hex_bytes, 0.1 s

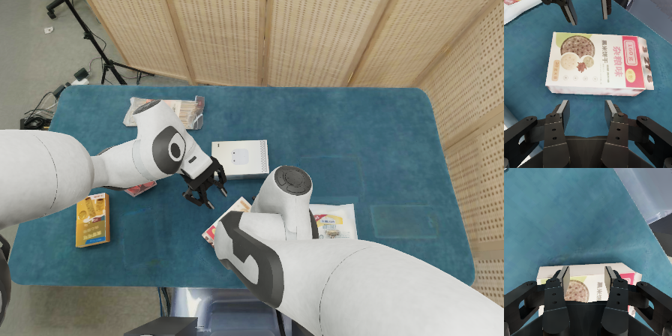R 5 769 105, -20 97 -16, -65 -26 -72, 42. L -108 772 212, 38 83 -40, -69 -4 -73, 43. Camera 847, 0 93 37, 100 0 0

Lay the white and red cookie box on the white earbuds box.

80D81680F80280081E81B80880A8167F680581C803
